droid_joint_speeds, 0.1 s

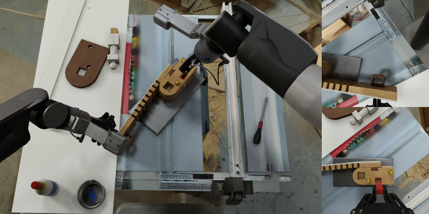R joints 106 17 -117 -64 96 57 18, 560 -31 139, 19 23 -95, 78 -63 1, 14. L joints -101 60 126 -103 -23 -3 -47, 392 166 42, 6 -45 -89, -87 42 -27, 0. Camera 172 32 909, 33 0 -95, 1 -100 0

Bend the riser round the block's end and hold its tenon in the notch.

[0.00, 0.00, 0.00, 0.00, 0.00, 0.00, 0.00, 1.00, 0.08, 0.12, 0.02, -0.53, 0.18, 0.34, 0.54, 1.00]
